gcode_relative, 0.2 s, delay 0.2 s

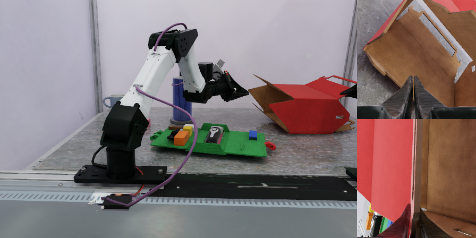R 392 -383 142, 70 68 -21, 12 -41 -91, 2. L 500 -63 125, 50 -87 7, -68 -34 65, 0. Camera -551 157 300, 96 4 -26, 4 -100 0

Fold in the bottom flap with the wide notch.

T1 G91 G1 X-0.6 Y0.0 Z0.0 A0.0 B0.0 C0.0 S0.0
T2 G91 G1 X-0.4 Y-0.2 Z0.7
